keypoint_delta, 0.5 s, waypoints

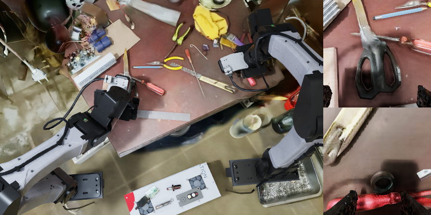R 269 854 353, -8 100 5, -29 -7 95, 45. L -126 825 248, 14 76 63, 98 1 -22, 86. Camera 898, 0 97 25, 100 0 0

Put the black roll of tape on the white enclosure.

R497526517501497487503505479 L465457465496544395503546442
